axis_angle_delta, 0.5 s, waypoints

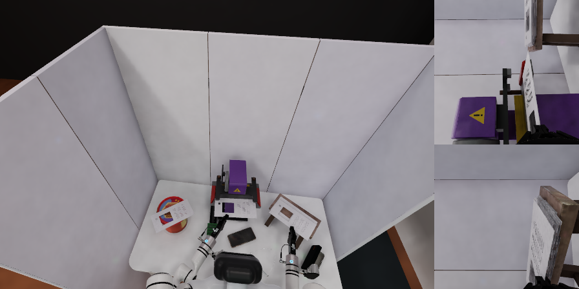R 359 -314 219, 99 -17 -1, -1 0 -100, 2. L 391 26 244, 86 -51 -1, -1 1 -100, 2. Camera -96 63 1319, 68 3 -73, 6 -100 1

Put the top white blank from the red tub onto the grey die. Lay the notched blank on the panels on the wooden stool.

right position: -0.6 0.2 -0.2; rotation: -0.02 -1.00 0.03 0.5; gripper: 1.2
left position: 6.0 0.0 -0.6; rotation: -0.36 -0.57 -0.74 1.2; gripper: 0.0
